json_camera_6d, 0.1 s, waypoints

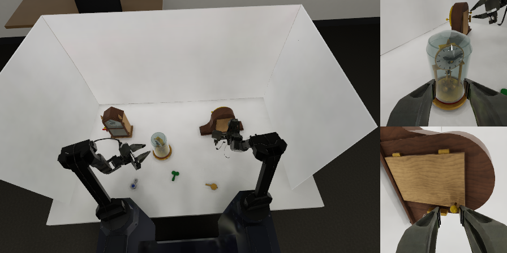R 226 -13 1135, 3 -54 84, -1 -84 -54, 24. L -229 119 1063, 78 -37 51, 60 68 -42, 39. Camera 1092, -2 -53 -85
{"right": {"position": [0.226, -0.013, 1.135], "rotation": [-1.000, -0.011, 0.028, -0.005, -0.843, -0.539], "gripper": 0.024}, "left": {"position": [-0.229, 0.119, 1.063], "rotation": [0.198, -0.631, -0.750, 0.600, 0.684, -0.416], "gripper": 0.039}}

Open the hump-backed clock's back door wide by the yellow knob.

{"right": {"position": [0.230, -0.014, 1.141], "rotation": [-1.000, -0.013, 0.028, -0.004, -0.852, -0.524], "gripper": 0.005}, "left": {"position": [-0.228, 0.119, 1.062], "rotation": [0.193, -0.631, -0.751, 0.608, 0.678, -0.414], "gripper": 0.039}}
